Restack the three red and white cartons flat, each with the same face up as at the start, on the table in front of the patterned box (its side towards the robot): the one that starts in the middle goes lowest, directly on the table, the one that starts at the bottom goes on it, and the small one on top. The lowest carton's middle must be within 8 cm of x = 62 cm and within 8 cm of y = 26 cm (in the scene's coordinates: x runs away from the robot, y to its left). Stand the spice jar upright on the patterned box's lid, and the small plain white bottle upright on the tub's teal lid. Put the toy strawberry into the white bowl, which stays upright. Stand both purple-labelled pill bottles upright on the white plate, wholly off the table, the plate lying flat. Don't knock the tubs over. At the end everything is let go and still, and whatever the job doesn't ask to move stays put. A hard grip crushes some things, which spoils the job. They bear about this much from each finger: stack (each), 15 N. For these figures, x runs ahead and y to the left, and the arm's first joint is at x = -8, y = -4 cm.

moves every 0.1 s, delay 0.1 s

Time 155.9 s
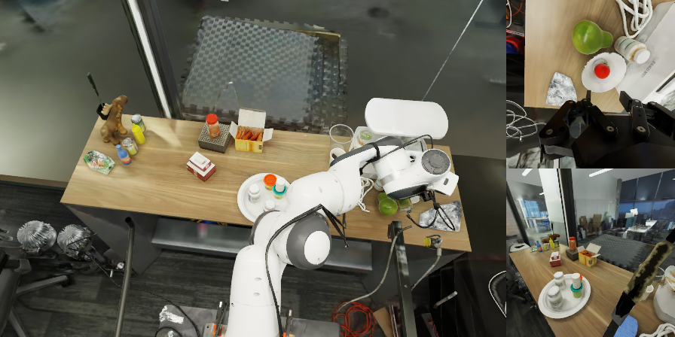C559 R639771395527592530472478593054e519693317

R499498499
hold
hold
R501500502
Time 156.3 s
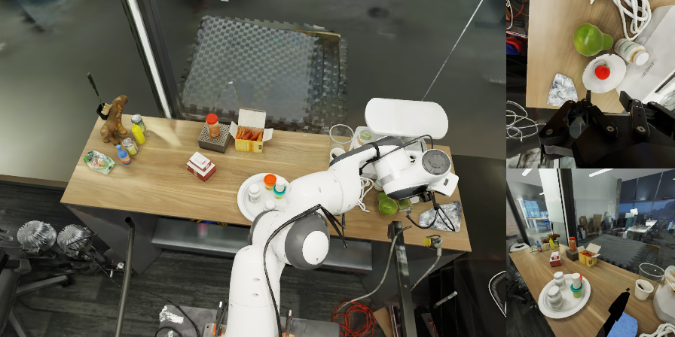C559 R638770394526592530472478593054e518692316

R501501502
R501501502
R501501502
R501501502
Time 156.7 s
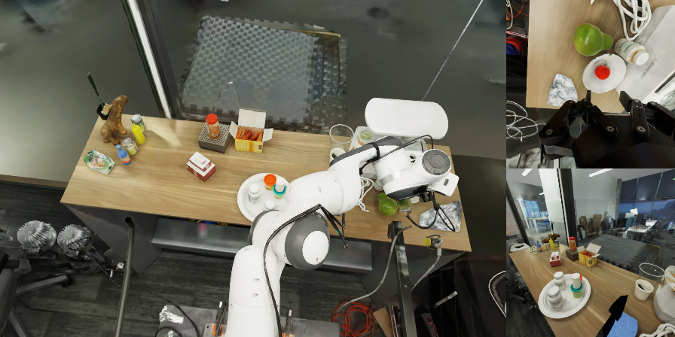C559 R638770394526592530472478593054e518692316

R501501502
R501501502
R501501502
R501501502
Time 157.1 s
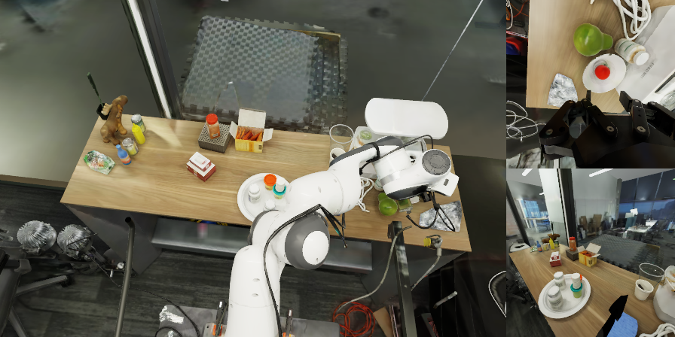C559 R638770394526592530472478593054e518692316

R501501502
R501501502
R501501501
hold
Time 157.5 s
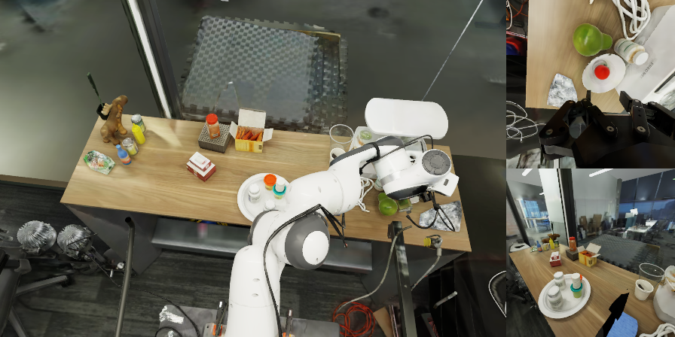C559 R638770394526592530472477593054e518692316

done
